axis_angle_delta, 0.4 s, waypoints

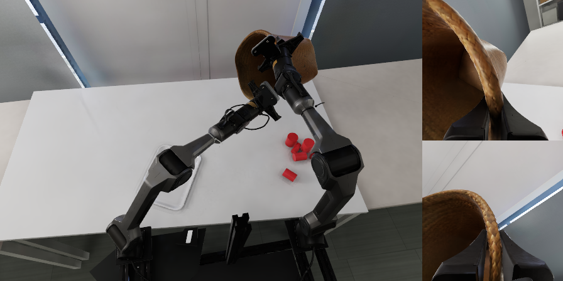R 542 -232 405, 98 -9 -15, 5 -68 73, 17. L 443 -240 267, 64 -76 -11, -72 -54 -43, 11. Camera -182 21 972, 53 -1 -85, -6 -100 -2

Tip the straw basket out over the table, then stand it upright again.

right position: -2.8 -1.0 -1.7; rotation: 0.99 0.13 -0.07 17.1; gripper: 0.0
left position: -3.1 3.8 -0.6; rotation: 0.99 0.11 -0.02 17.1; gripper: 0.0
